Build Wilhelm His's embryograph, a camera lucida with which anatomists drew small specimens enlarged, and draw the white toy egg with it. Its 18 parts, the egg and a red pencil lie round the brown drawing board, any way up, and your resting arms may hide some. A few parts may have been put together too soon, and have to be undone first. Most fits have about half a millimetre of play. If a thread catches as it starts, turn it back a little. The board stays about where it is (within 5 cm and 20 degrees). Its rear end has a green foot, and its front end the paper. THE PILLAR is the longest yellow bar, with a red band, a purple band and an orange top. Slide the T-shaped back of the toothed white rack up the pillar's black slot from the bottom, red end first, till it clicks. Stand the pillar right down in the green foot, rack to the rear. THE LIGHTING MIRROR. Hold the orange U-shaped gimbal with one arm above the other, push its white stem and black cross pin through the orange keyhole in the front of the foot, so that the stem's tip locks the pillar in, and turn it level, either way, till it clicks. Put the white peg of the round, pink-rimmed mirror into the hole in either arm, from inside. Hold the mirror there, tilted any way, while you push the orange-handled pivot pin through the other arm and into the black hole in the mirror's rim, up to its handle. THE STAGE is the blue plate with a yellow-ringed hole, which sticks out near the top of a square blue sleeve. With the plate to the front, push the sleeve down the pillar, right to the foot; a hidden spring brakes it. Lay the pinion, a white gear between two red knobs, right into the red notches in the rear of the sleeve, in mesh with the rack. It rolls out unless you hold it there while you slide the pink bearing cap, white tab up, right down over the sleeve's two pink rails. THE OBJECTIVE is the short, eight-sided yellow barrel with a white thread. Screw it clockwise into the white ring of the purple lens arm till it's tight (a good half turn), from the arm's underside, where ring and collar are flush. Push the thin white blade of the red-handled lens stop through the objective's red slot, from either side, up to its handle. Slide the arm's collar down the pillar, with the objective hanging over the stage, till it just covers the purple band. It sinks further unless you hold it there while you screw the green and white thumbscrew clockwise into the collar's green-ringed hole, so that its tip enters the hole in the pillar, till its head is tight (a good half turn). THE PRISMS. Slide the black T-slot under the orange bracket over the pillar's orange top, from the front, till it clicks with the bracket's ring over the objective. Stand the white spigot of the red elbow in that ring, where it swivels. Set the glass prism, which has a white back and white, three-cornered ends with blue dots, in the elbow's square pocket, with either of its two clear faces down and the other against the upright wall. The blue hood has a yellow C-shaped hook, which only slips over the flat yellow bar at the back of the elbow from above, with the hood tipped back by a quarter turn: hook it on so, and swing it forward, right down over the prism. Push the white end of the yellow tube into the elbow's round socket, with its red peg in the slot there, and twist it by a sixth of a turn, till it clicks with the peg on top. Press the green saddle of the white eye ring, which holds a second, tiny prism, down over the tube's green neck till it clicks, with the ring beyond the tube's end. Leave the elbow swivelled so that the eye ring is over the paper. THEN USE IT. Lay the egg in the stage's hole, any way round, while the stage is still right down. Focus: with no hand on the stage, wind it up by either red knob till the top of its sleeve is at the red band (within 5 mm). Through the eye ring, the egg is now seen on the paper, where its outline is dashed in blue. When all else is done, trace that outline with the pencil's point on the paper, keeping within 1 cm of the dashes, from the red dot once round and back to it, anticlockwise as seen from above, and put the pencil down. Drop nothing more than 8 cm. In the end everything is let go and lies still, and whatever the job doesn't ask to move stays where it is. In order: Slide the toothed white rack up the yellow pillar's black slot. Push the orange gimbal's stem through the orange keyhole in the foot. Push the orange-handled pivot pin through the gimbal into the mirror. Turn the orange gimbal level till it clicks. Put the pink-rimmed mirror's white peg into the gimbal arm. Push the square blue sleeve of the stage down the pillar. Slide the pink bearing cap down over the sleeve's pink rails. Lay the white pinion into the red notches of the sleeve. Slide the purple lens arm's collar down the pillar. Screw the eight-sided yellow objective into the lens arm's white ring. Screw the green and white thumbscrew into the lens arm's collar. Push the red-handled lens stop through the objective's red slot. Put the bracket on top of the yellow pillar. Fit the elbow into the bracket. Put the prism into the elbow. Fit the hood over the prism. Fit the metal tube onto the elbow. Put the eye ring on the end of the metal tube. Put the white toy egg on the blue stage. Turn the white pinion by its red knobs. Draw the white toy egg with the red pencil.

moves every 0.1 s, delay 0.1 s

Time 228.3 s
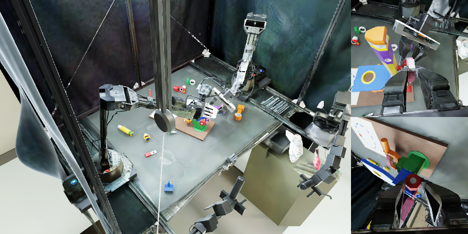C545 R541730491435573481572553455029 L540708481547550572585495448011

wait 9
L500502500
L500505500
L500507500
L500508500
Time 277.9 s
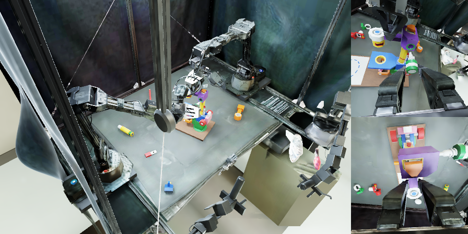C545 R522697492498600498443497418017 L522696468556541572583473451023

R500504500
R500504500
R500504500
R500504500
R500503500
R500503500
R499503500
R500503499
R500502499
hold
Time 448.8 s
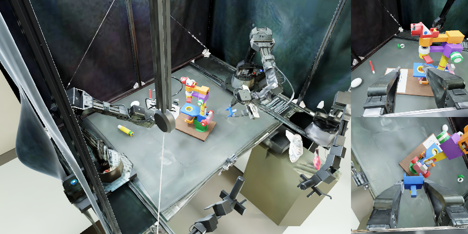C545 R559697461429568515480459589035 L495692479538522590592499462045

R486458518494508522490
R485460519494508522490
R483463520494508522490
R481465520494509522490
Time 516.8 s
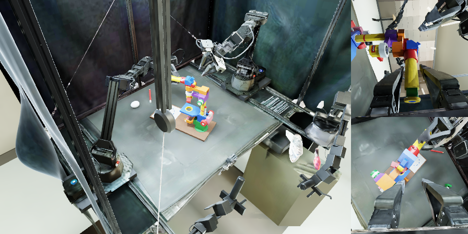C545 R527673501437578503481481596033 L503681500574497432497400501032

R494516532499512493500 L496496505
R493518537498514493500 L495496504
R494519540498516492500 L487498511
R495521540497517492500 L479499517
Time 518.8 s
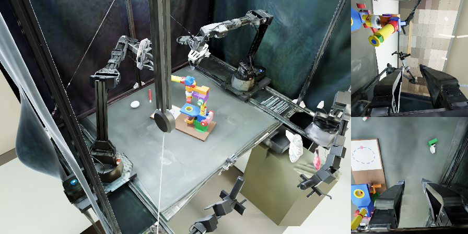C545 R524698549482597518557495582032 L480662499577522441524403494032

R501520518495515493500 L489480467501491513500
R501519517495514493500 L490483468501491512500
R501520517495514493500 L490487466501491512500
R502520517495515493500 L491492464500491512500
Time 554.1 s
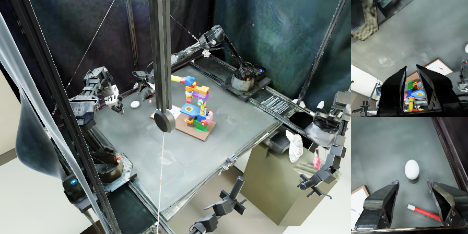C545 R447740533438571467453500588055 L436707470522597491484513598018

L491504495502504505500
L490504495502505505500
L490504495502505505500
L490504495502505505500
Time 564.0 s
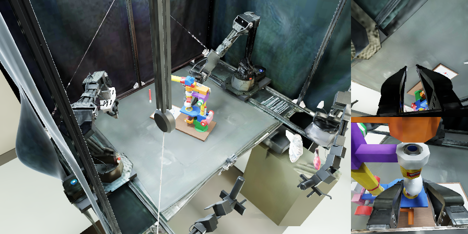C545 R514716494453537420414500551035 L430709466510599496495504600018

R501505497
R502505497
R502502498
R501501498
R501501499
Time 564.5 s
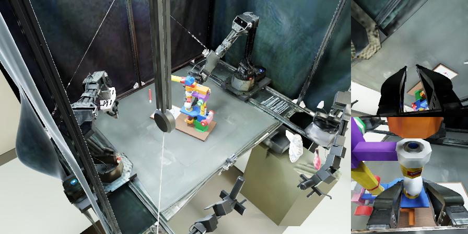C545 R514717493454537420414501550035 L430709466510599496495504600018

hold
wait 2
R501503500499501500490
R501505500
R502508501
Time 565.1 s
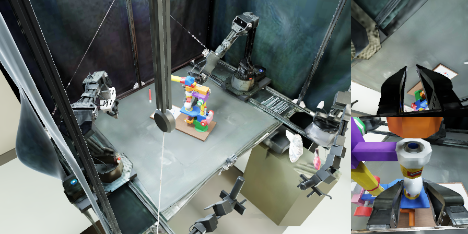C545 R514717493453536419414501551035 L430709466510599496495504600018

R503511502
R503511502
R504510503
R504510503
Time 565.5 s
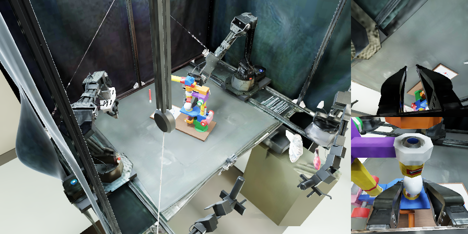C545 R514719492453536419414501551035 L430709466510599496495504600018

R504510503
R503509503
R503507503
R503505503
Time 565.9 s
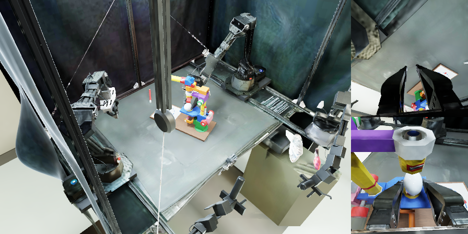C545 R514721492453536419414501551035 L430709466510599496495504600018

R503505503
R504505503
R503504503
R502503502
R501502502
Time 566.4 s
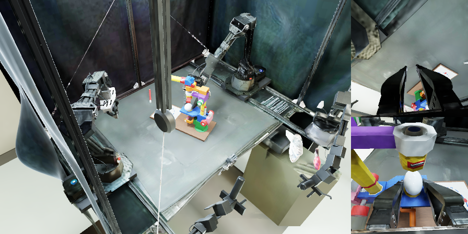C545 R515721493453536419414502551035 L430709466510599496495504600018

R502502501
R501502501
hold
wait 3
R500499500500500500514 L511507506504507498530
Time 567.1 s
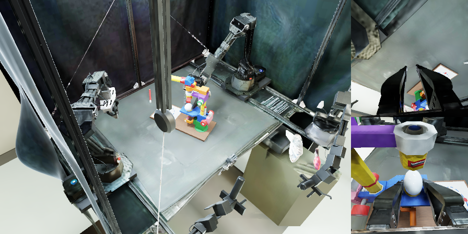C545 R515721493453536419414502551035 L430709466510599496495504600018

R500498499500500500512 L523513512508514496530
R498498501499500500509 L532519513511519494518
R497495501 L536521511511520494500
R501491512498502501500 L536520511511519494500
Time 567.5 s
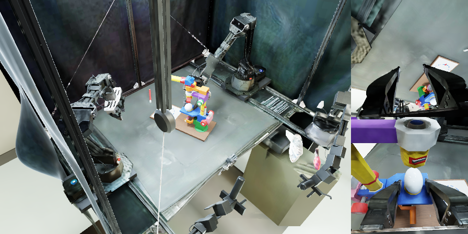C545 R515722493454537420414502550046 L437713471515599505510493599047

R505486524498503501500 L537519510512518494500
R507480531497503501500 L538519507513518494500
R509478532497502502500 L537518506513518495500
R498481534497500503500 L534516503512516496500
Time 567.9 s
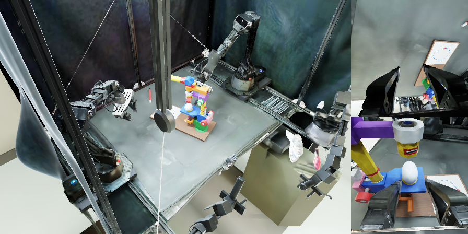C545 R518719501452537420415502552046 L450718475524595517531476592047

R488485534497498503500 L530515501511514496500
R481488533497498503500 L526512500510512497500
R477490529500491503500 L527513499511513497500
R476492526503484503500 L531515498513515497500
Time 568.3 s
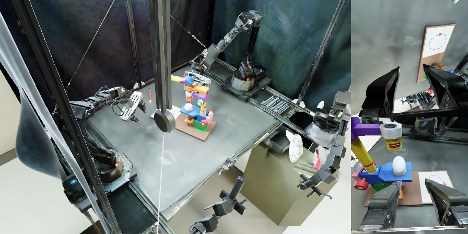C545 R516716513454535419413502550046 L459722477532591526544461581047

R477496523507480502500 L532516497514516498500
R480501519509480500500 L532515496515516498500
R483505513511480499500 L530514494516515499500
R484507510512480499500 L527513493517513500500
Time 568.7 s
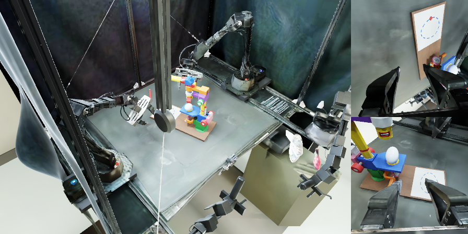C545 R510718521473543414404499529046 L470726478541584536557446562047

R483509510513481499500 L524513492517513501500
R482509510514483499500 L520513492518513502500
R480509511515484499500 L516512492518511504500
R479509510515485500500 L513511492518509505500
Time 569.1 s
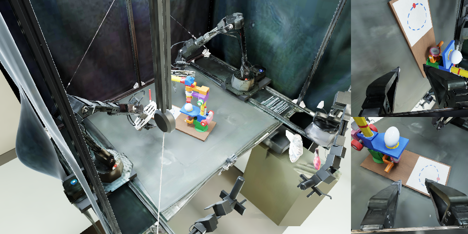C545 R505723526495558419400500507046 L479729476546575546566436539047

R478509510516486500500 L509510491519509506500
R477509510517487501500 L506509491519510507500
R475508512518488501500 L503507492519509509500
R473507514519489501500 L501505493519508510500
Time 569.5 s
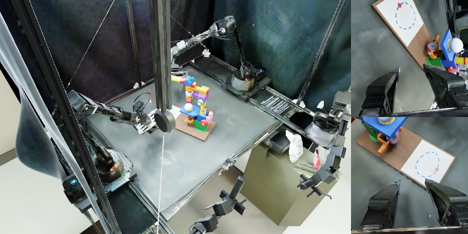C545 R499730531509574433401504490046 L483732475548566558573434516047

R470506516519491502500 L499505493519507510500
R469504518520492503500 L496504494519506510500
R467502519520494504500 L495502494519506511500
R466500519520495504500 L495499495519505512500
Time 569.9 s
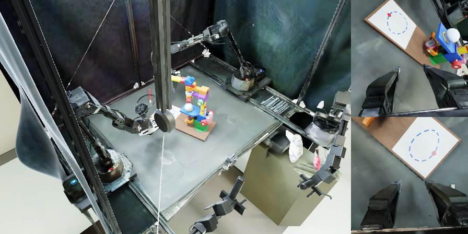C545 R491735538516588455402508481046 L483732474546557568581441494047

R465498519520497505500 L495497495519505512500
R465496519521497506500 L495496495519504512500
R464492520521499507500 L496495495519504512500
R464491519521500508500 L497492495520504512500
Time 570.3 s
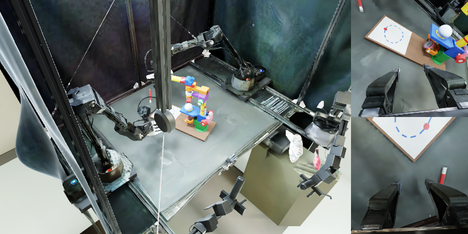C545 R480738547515597481403511480046 L483730473543545578587455478047

R464487520520501509500 L501490494521504511500
R465484519520502509500 L504488493521504511500
R464482519519503511500 L515487492521504510500
R464481519519504512500 L525486490520504508500
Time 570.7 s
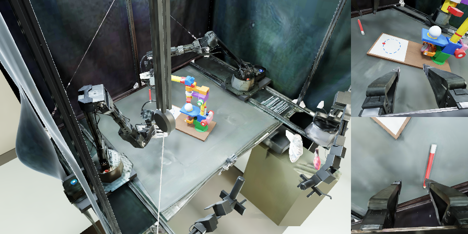C545 R469738555508599507402509484046 L485726472542531585590474465047

R472490516514504510500 L535490490516504503500
R480501514509503508500 L539493489511503499500
R485506512506502507500 L538496490508502497500
R488499507503501506500 L538498488507503496500
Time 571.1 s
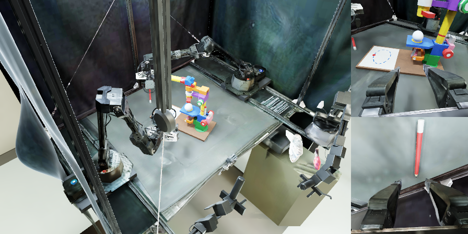C545 R462740562502597524401504489046 L497724469544518588589484458047

R494495502501501503500 L538499486507503496500
R497491499 L538499484507503496500
R496489500 L537502483507503495500
R495487498499500504500 L534503484506502495500
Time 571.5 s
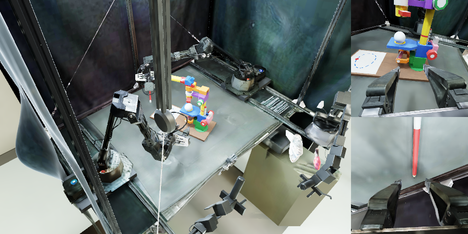C545 R461743563501597526401504490046 L511725465548509587587484454047

R495488499499500504500 L529504486505502496500
R496488499499500503500 L522501489504501496500
R497488499 L517499496503501497500
R498489499 L514498502502501498500
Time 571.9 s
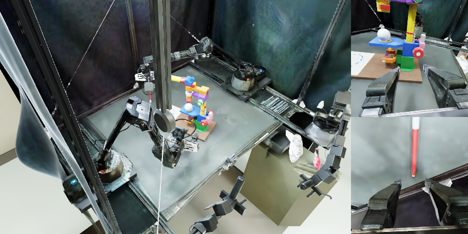C545 R461743563500597526401503490046 L521728462549503587586483452047

R497491499 L512497505
R498495499 L509497506
R498497500 L506497506502500499500
L506497505
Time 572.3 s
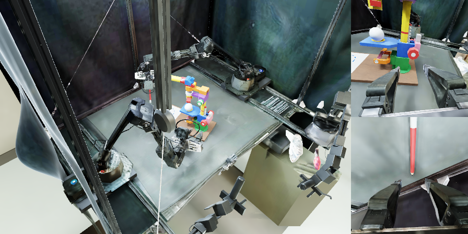C545 R460740563498597525401501490046 L525729462550502586585482451047

L507496505
L506495505
L504496504
L502495502
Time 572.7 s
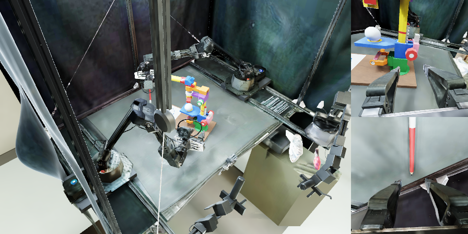C545 R460740563498597525401501490046 L528729464550501586585482451047

L500494502
L500495501
L499495501
L499495501
L499495501
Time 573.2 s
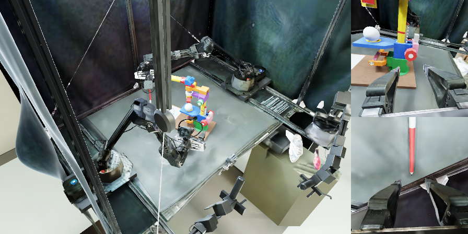C545 R460740563498597525401501490046 L528729464551501586585482450047

L499496501
L499496500
L499496500
L499498500
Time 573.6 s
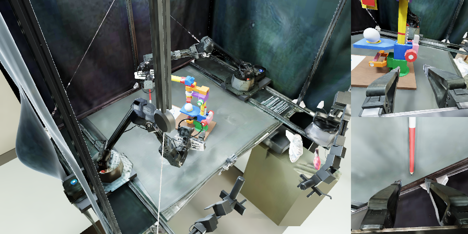C545 R460740563498597525401501490046 L528729464550500586585482450047

hold
hold
hold
L503501509499500497500
L505501517498499495500
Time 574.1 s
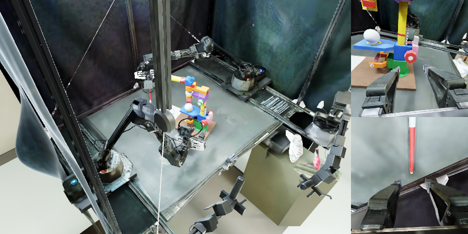C545 R460740563498597525401501490046 L529728464551500586585481450047

L505502517498499495500
L508503513
L511504509
L509504506
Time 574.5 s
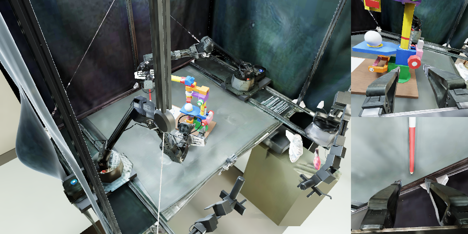C545 R460740563498597525401501490046 L530727470550499587584478451047

L508504507
L508504506
L508503508
L507504505
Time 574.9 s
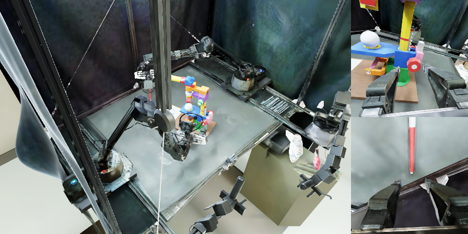C545 R460740563498597525401501490046 L531727472550499587584477451047

L508503504
L509503504
L509503505500501501500
L508503504
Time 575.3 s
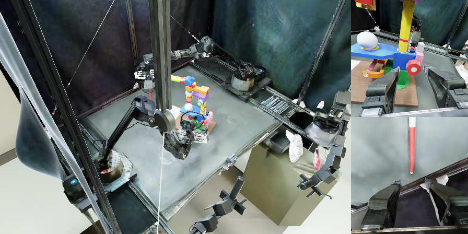C545 R460740563498597525401501490046 L533727474550499587584477451047

L506503502
L505503501
L504504500
L503504500
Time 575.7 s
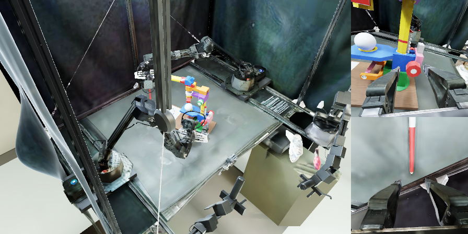C545 R460740563498597525401501490046 L534727475550499586584477451047

L502503500
L502501500
hold
hold
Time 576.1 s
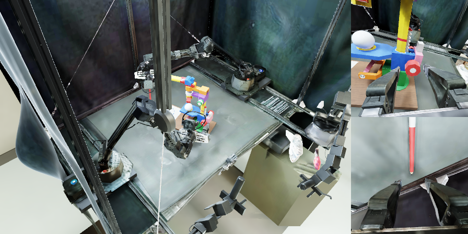C545 R460740563498597525401501490046 L534728475550499586584477451047

hold
hold
L500499500500500499460
L500499500500500500460
L500499500500500500466
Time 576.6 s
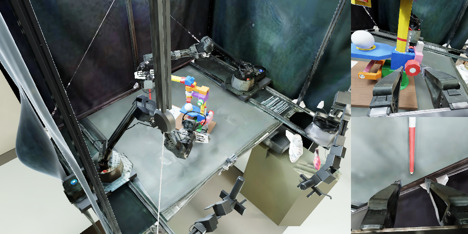C545 R460740563498597525401501490046 L534728475550499586584477451032

L500500500500500500471
L500499500500500499471
L500499500500500500471
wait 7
L500499500496500493490
L500498500491500486490
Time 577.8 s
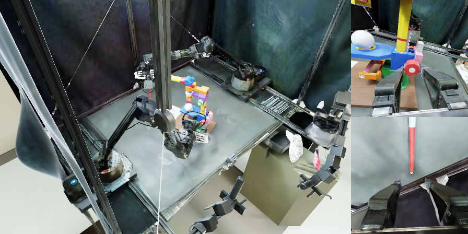C545 R460740563498597525401501490046 L535728475550499586584476451030

L499497500489500482490
L499497500489500481490
L499496500489501481490
L499496500489501481490
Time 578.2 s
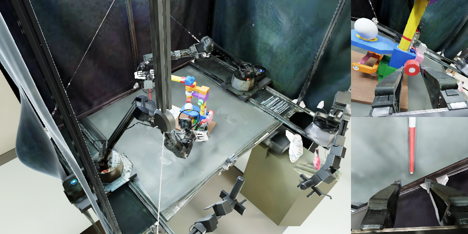C545 R460740563498597525401501490046 L535728475550500587576452456030

L498496501489500481490
L498496501489500482490
L498496501489500482490
L498496500489501481490
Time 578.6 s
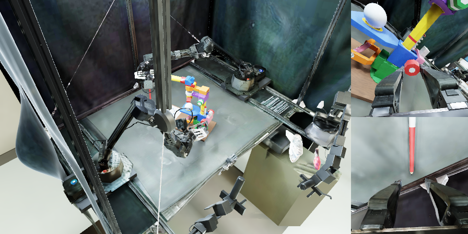C545 R460740563498597525401501490046 L535727475550500587562430465030

L498496500489501481490
L498496501489501482490
L498496501489500482490
L498496501490500482490
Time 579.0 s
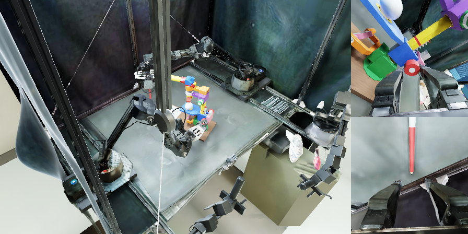C545 R460740563498597525401501490046 L535726475550501586542413476030

L498496500490500482490
L498496501489500482490
L497496501489500482490
L497496501489501482490
